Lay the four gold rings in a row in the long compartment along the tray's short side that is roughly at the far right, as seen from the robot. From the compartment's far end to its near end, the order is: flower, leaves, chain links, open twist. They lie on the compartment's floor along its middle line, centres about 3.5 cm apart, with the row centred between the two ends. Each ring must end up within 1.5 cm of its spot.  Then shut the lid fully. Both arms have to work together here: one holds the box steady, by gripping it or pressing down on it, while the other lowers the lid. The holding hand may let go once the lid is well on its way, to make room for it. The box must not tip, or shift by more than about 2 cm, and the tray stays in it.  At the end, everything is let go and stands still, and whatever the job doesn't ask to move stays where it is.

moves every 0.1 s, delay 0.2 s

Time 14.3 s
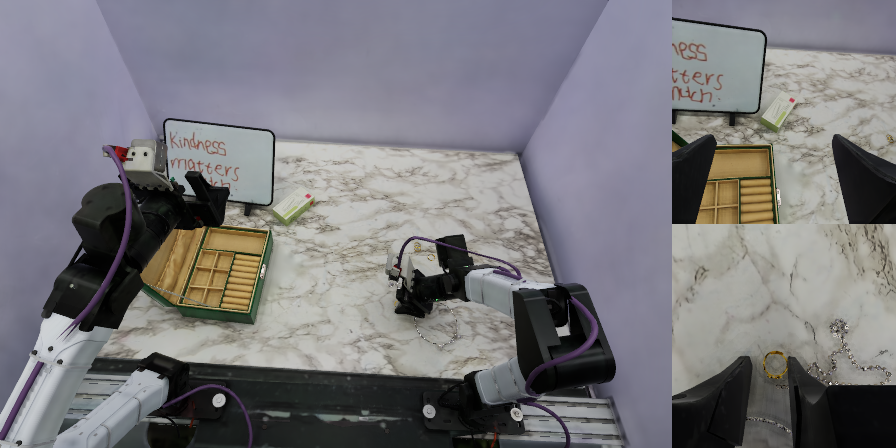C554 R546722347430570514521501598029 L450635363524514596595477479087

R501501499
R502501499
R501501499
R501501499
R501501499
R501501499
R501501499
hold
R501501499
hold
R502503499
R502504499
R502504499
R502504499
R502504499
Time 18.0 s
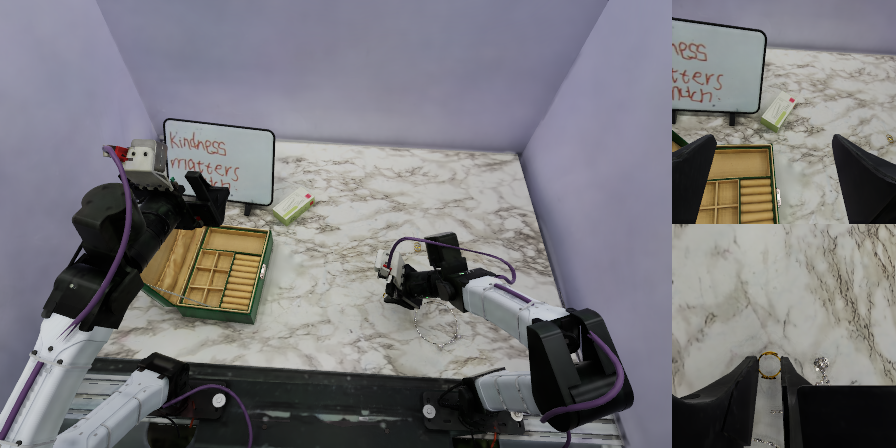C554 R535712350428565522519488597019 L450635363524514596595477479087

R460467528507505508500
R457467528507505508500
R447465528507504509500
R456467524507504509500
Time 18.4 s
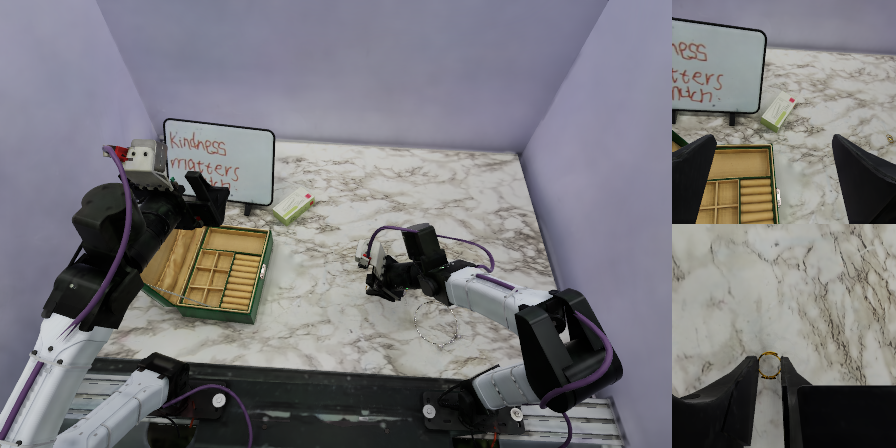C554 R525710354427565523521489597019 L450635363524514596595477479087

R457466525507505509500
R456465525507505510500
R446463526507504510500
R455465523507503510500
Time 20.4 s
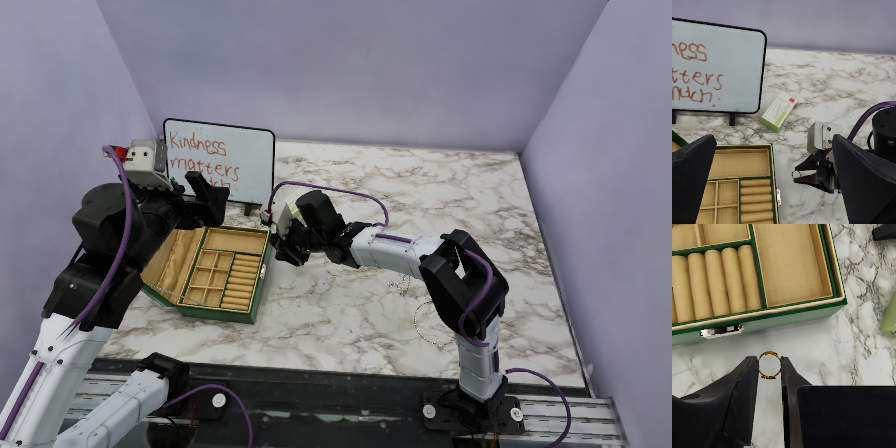C554 R471702371421556526528495596019 L450635363524514596595477479087

R457474512503502510500
R456473513502502510500
R450470517503503511500
R446473515503502511500
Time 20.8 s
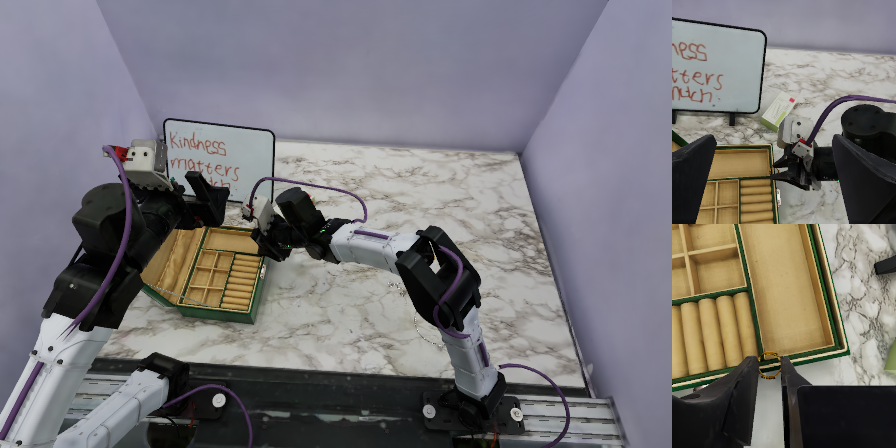C554 R460703375420554526529496596019 L450635363524514596595477479087

R451476511502502510500
R458475509502502509500
R464473509502502509500
R468471508502502508500
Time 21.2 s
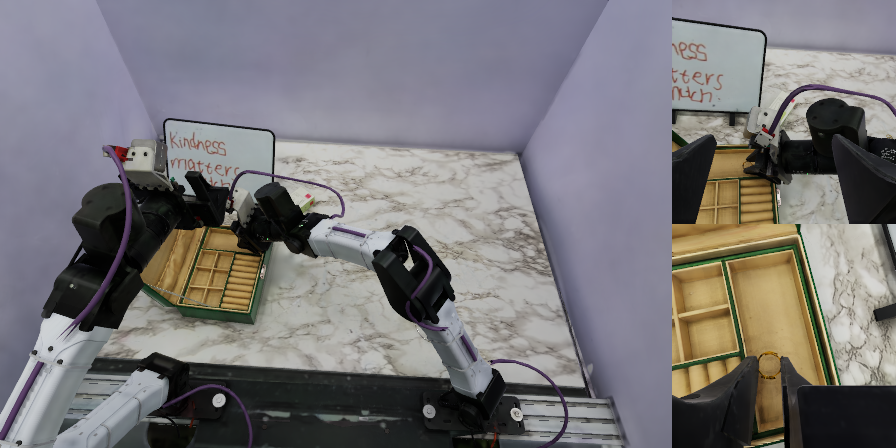C554 R448705380418551527530497595019 L450635363524514596595477479087

R469469508503502509500
R473470506503502508500
R477472503503501508500
R479471503502501507500
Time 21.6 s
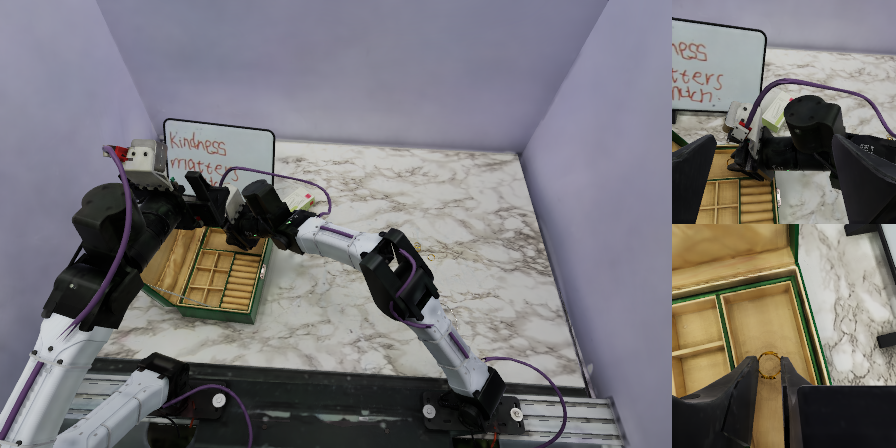C554 R442705382418549528531498595019 L450635363524514596595477479087

R479470504503501508500
R478469504503501508500
R481469502503501508500
R481470501503501508500
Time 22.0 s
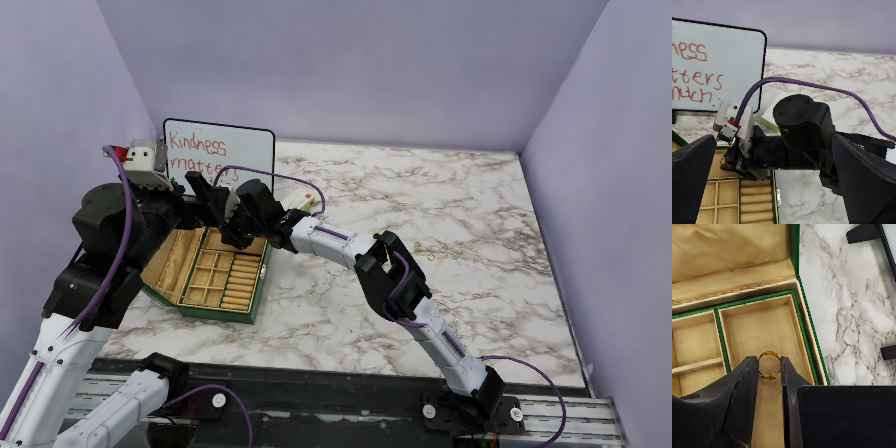C554 R439706383418549528531499595019 L450635363524514596595477479087

R482470501503501508500
R483469502504501508500
R484468502504501508500
R486468501504501508500
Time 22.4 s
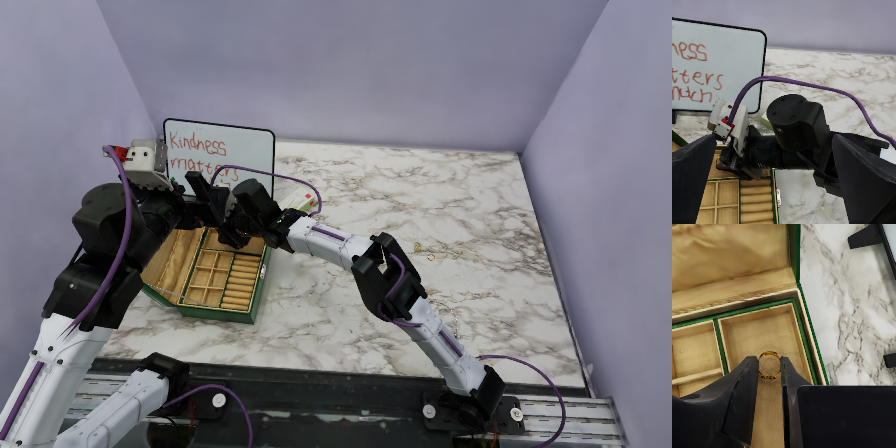C554 R437707384417549528531500595019 L450635363524514596595477479087

R487467501504501508500
R487467501504501508500
R487467501504500508500
R487468501504500508500
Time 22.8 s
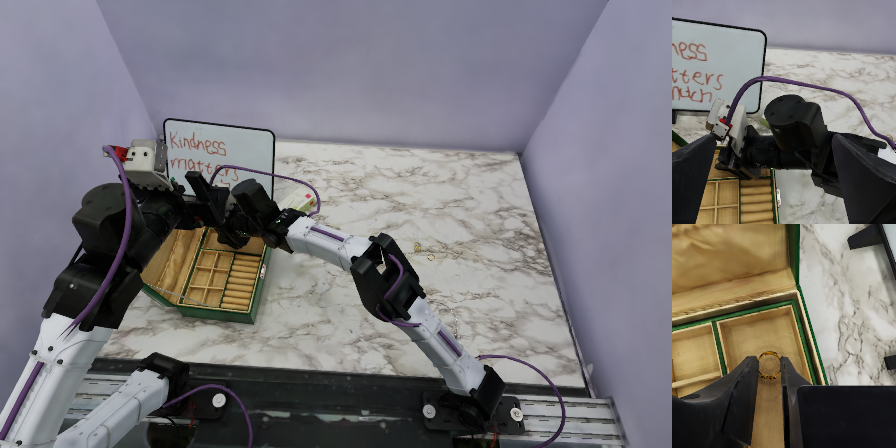C554 R437707384418549528532500595019 L450635363524514596595477479087

R491474501503500506500
R495483502502500504500
R498489502501500503500
R499492503
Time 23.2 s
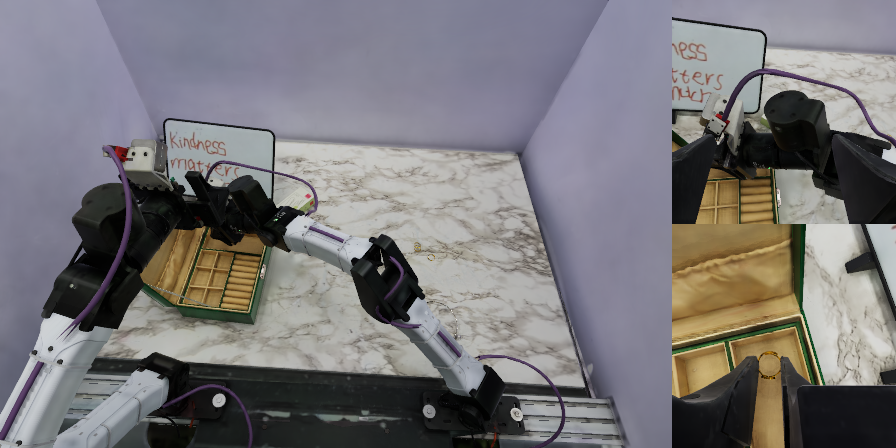C554 R434701383415545529532499595019 L450635363524514596595477479087

R500493502
R501495502
R501495501
R502496501
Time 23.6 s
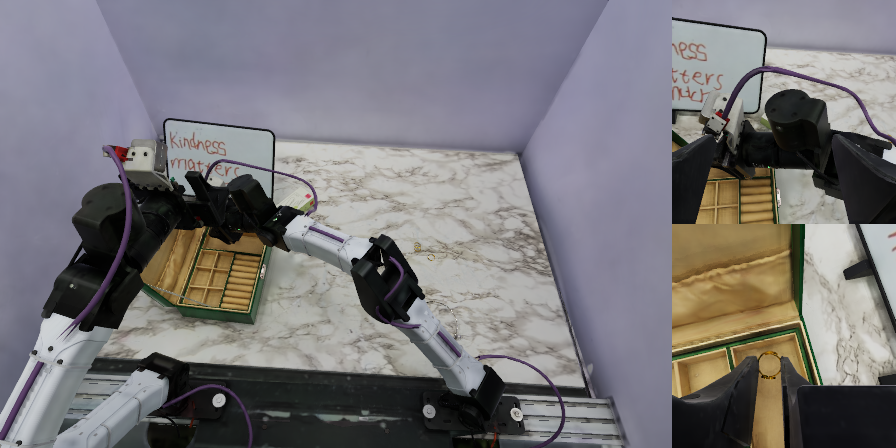C554 R433700384415543529532499595019 L450635363524514596595477479087

R502497501
R502497501
R502497501
R501497500
R501497500
R501498499
R501497499
R500498499
R501498499
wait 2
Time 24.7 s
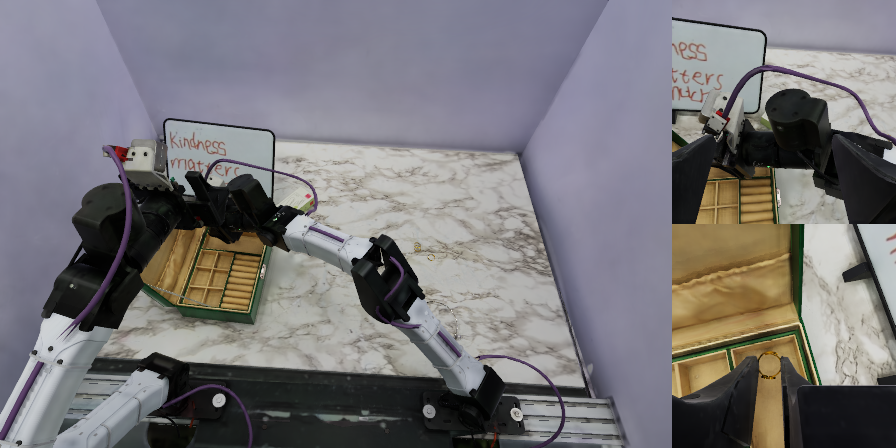C554 R433699384414543529532499595019 L450635363524514596595477479087

hold
R500504499
R500505499
R500505499
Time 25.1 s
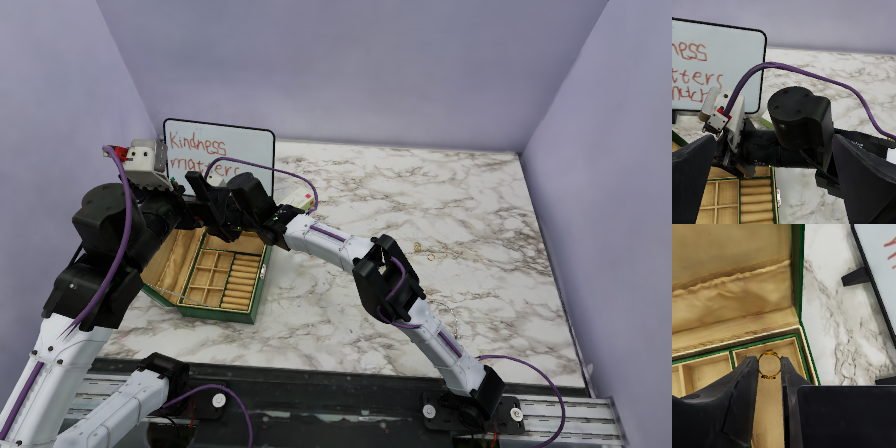C554 R433698383414542529531499595019 L450635363524514596595477479087

R499509500
R498512501499500498500
R495520502
R493527502498500497500
R493528503498500497500
R494534503497501496500
R497540501496501494500
R497541500496500494500
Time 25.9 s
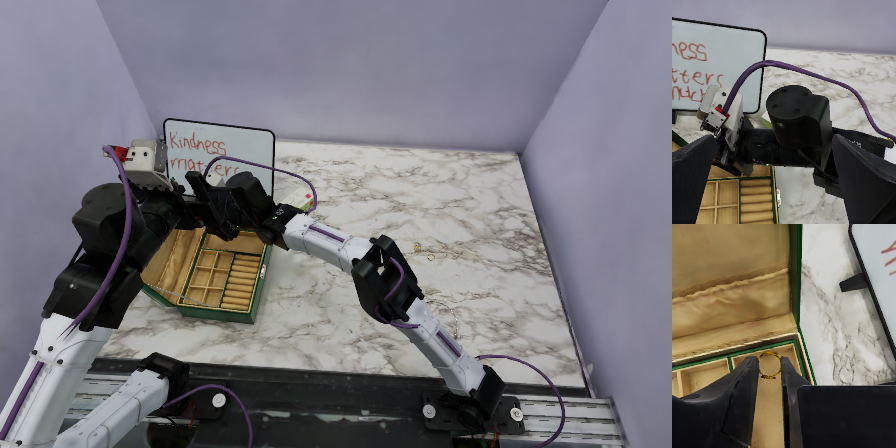C554 R432699384414541529531498595019 L450635363524514596595477479087

R498536500497500495500
R499534500497501495500
R499532499497501495500
R499534499497501495500
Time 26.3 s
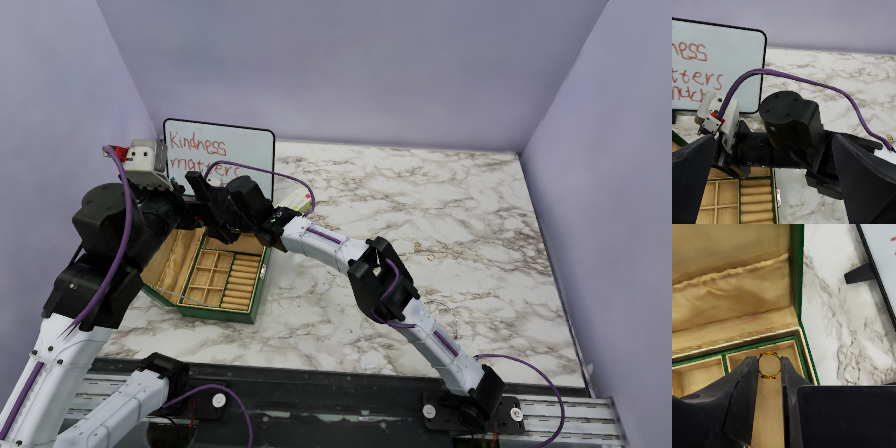C554 R431702385414543529531499595019 L450635363524514596595477479087

R499535499497501495500
R499536499497501495500
R499536499497501495500
R499533499497501495500
R499531499497500495500
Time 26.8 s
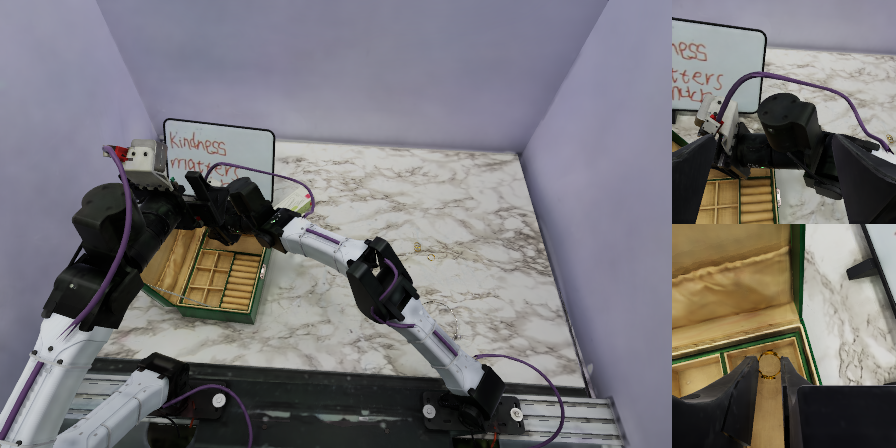C554 R431704385415544529531499595019 L450635363524514596595477479087

R499529499497500495500
R499527499498501496500
R499526499498501496500
R499526499498501496500
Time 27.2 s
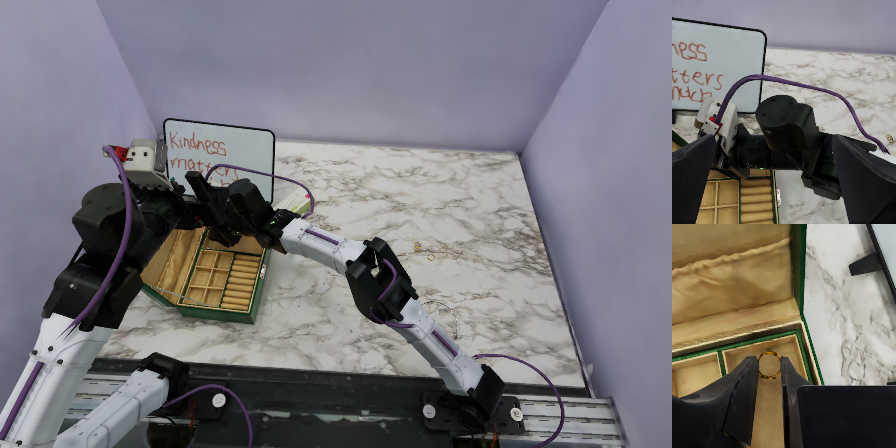C554 R431705385415545528531500595019 L450635363524514596595477479087

R499524499498501496500
R500519499498501497500
R500509499
R500502499
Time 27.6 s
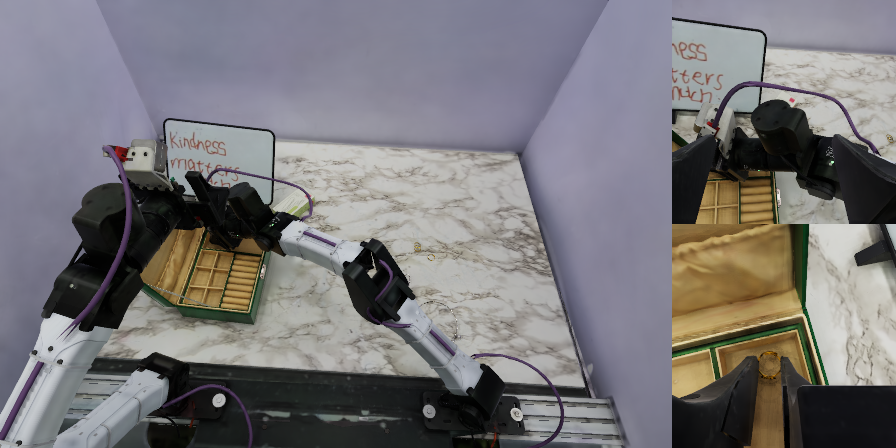C554 R431711385416547527531501595019 L450635363524514596595477479087

R500503498
R500502498
R500502498
R501502498
